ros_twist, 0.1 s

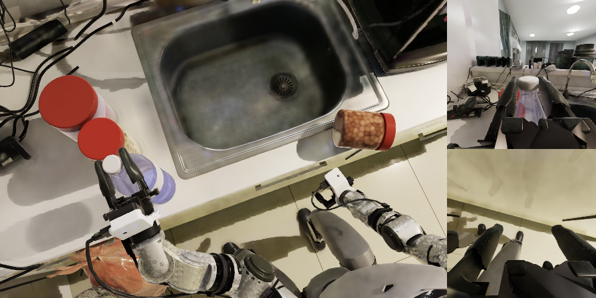R 239 -173 -289, 53 -1 -85, 5 -100 4, 78. L 458 286 305, 95 -9 30, -11 -99 4, 31. Camera 271 193 841, 21 -12 -97, -51 -86 0

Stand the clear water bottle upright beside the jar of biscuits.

right_twist: {linear: {x: 0.000, y: 0.000, z: 0.000}, angular: {x: 0.00, y: 0.00, z: 0.00}}
right_gripper: {position: 0.078}
left_twist: {linear: {x: 0.004, y: 0.016, z: 0.000}, angular: {x: -0.03, y: -0.02, z: 0.00}}
left_gripper: {position: 0.000}
